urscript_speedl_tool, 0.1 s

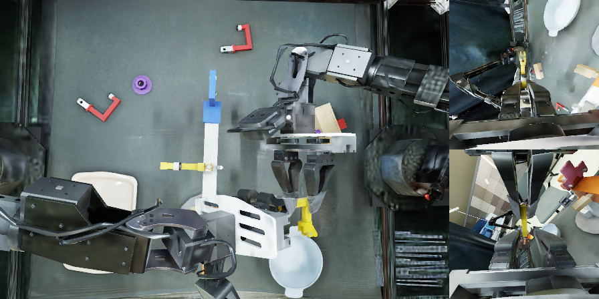R 143 445 -54, -1 8 -100, -56 82 7, 27. L 110 415 -49, 81 58 6, -58 81 5, 10. Camera 699, 5 100 7, 100 -5 0

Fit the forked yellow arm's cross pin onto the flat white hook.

speedl(in_tool([0.003, -0.003, 0.004, 0.00, 0.00, 0.00]), a=5) # right
rq_move(152) # right
speedl(in_tool([0.000, 0.000, 0.000, 0.00, 0.00, 0.00]), a=5) # left
rq_move(255) # left
